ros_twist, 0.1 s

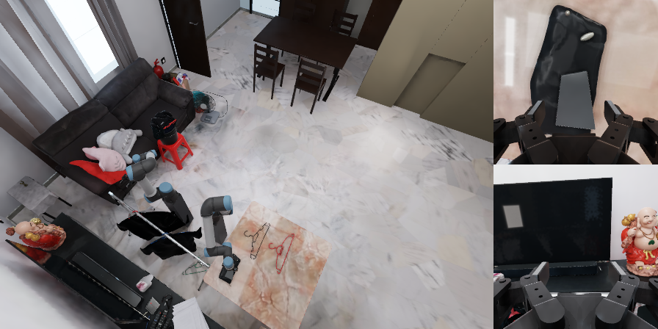R 153 -621 984, 100 -4 -6, -5 -100 -5, 72. L 353 641 825, 0 1 -100, -15 99 1, 72. Camera 608 923 3115, -47 -23 -85, -44 90 0

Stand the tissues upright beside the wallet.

right_twist: {linear: {x: 0.000, y: 0.000, z: 0.000}, angular: {x: 0.00, y: 0.00, z: 0.00}}
right_gripper: {position: 0.072}
left_twist: {linear: {x: 0.039, y: -0.018, z: -0.003}, angular: {x: 0.02, y: 0.06, z: -0.25}}
left_gripper: {position: 0.072}
